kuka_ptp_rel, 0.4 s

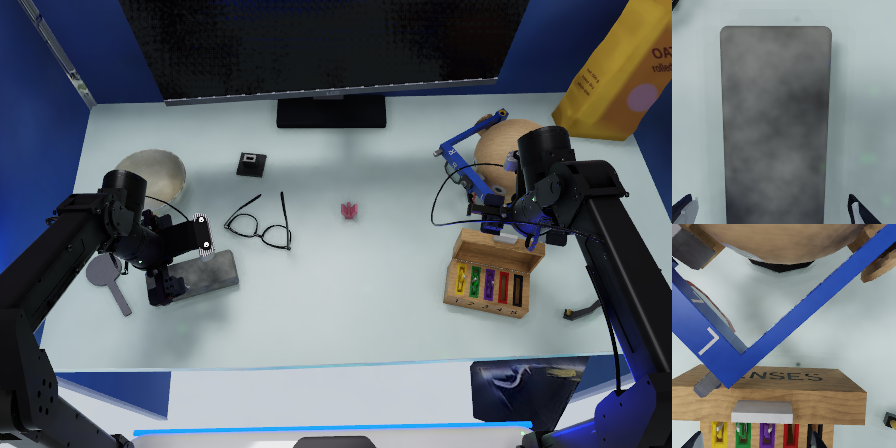R joints 4 92 81 -63 4 15, 349 -295 164, 27 -6 -96, -22 -98 0, 53. L joints 1 99 68 -53 14 72, 330 261 66, 8 -24 -97, -96 -29 -1, 77. Camera -4 -5 864, 46 -1 -89, -2 -100 0

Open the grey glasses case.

R: GRIP(53.6)
L: PTP_REL {A1 -0.01, A2 -0.08, A3 -0.01, A4 -0.13, A5 0.00, A6 0.01}
L: GRIP(76.4)
